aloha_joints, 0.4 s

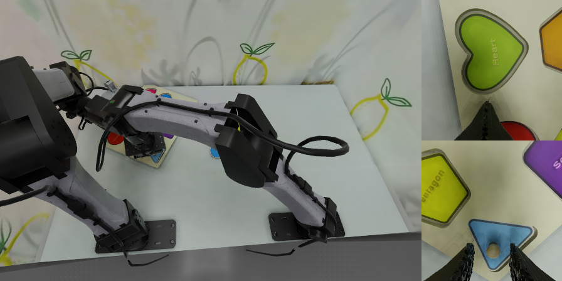R joints 64 140 124 -70 7 51, 234 204 33, 14 1 -99, 20 -98 2, 33. L joints 24 106 66 -40 18 56, 348 326 23, 27 -22 -94, -57 -82 2, 0. Camera -29 58 578, 47 -6 -88, -6 -100 4
[0.416, 1.847, 1.147, -0.695, 0.308, 0.984, 0.00, 1.115, 2.443, 2.172, -1.222, 0.122, 0.895, 0.35]

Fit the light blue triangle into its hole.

[0.413, 1.857, 1.139, -0.679, 0.287, 0.986, 0.00, 1.115, 2.429, 2.226, -1.302, 0.124, 0.893, 0.36]
